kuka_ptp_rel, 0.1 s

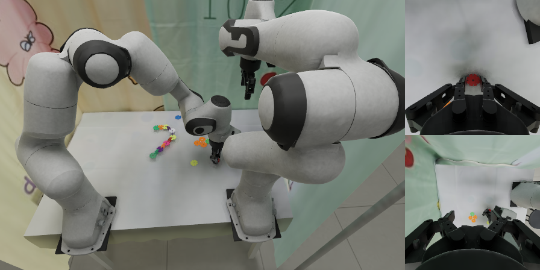R joints 0 -41 -1 -154 0 112 46, 328 -315 308, 0 1 -100, -100 3 0, 85. L joints -47 28 -19 -126 19 151 -11, 212 -200 29, 0 0 -100, -91 41 0, 30. Camera -404 -96 863, 67 -4 -74, -7 -100 0

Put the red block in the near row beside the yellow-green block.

L: PTP_REL {A1 -0.10, A2 -0.04, A3 0.07, A4 -0.05, A5 -0.09, A6 0.03, A7 0.02}
L: GRIP(19.7)
